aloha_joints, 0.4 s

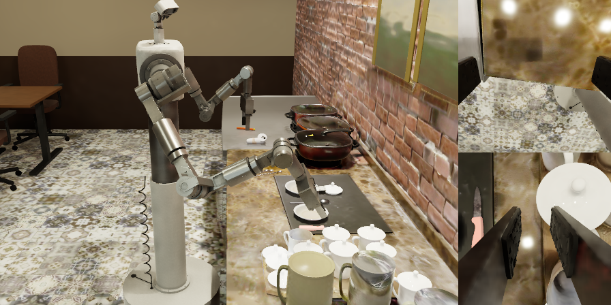R joints 119 -49 -77 -81 43 90 -3, 541 -640 168, 53 6 -85, -16 -97 -17, 23. L joints -118 -89 106 -107 -12 135 -22, 472 415 187, -3 0 -100, 0 -100 0, 94. Torso joints 371. Base. Head -25 49. Camera -23 -2005 922, 15 93 -34, 99 -16 0
[-2.060, -1.548, 1.846, -1.865, -0.215, 2.352, -0.380, 1.00, 2.076, -0.861, -1.340, -1.413, 0.755, 1.562, -0.049, 0.25, 0.371, 0.000, 0.000, 0.000, -0.437, 0.848]

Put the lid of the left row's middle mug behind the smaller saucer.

[-2.060, -1.548, 1.846, -1.865, -0.215, 2.352, -0.380, 1.00, 2.064, -0.806, -1.367, -1.468, 0.707, 1.512, -0.110, 0.24, 0.371, 0.000, 0.000, 0.000, -0.434, 0.848]
